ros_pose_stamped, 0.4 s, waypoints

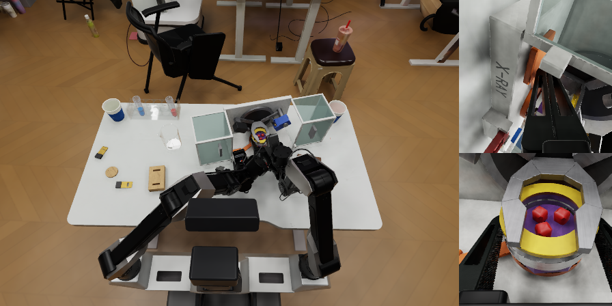R 465 -161 70, 93 32 -17, 32 -95 0, 72. L 411 -77 45, 90 7 -44, 40 29 87, 0. Camera -93 -26 896, 51 -1 -86, 0 -100 1
right_pose: {position: {x: 0.4646, y: -0.1613, z: 0.0700}, orientation: {x: -0.755, y: -0.127, z: -0.635, w: 0.104}}
right_gripper: {position: 0.0718}
left_pose: {position: {x: 0.4113, y: -0.0766, z: 0.0448}, orientation: {x: 0.491, y: 0.691, z: 0.340, w: 0.406}}
left_gripper: {position: 0.0000}

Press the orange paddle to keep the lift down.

right_pose: {position: {x: 0.4213, y: -0.1744, z: 0.0717}, orientation: {x: -0.763, y: -0.128, z: -0.625, w: 0.106}}
right_gripper: {position: 0.0554}
left_pose: {position: {x: 0.4113, y: -0.0766, z: 0.0451}, orientation: {x: 0.491, y: 0.691, z: 0.340, w: 0.406}}
